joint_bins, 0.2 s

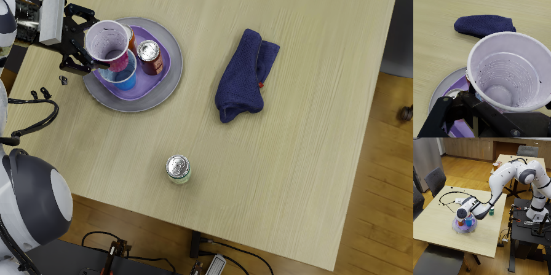R joints 35 41 -1 -89 -47 103 -50, 621 196 217, 19 -74 -64, -97 -26 1, 79. Camera 260 -123 1222, 22 6 -97, 26 -97 0

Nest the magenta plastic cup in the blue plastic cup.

128 133 128 130 128 130 130 231
